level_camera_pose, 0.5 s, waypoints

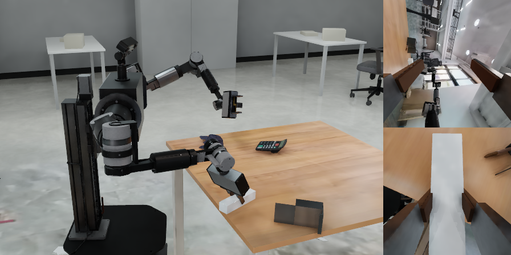R 174 785 1369, 36 87 34, 69 0 -73, 34. L 241 597 1977, 34 -29 -89, 7 -94 33, 74. Base. Head -14 36. Camera 851, 0 34 94, 100 0 0
R543696592536587534569500427034 L560649744534471411507406533074 B500500500 E500500

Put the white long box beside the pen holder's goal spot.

R575694603541589522556494417030 B500500499
